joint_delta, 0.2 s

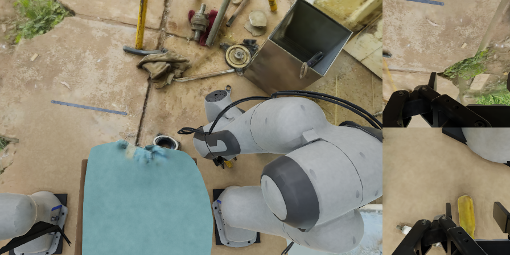R joints -1 -4 18 -170 -10 133 -7, 163 -337 35, -48 -29 -83, -52 85 1, 57. L joints 1 -63 7 -161 4 126 5, 348 411 388, 48 0 -88, 2 100 1, 88. Camera 27 -78 1029, 27 -11 -96, -3 -99 11

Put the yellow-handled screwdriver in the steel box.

R486560490517448530534499 L500500500500500500500501
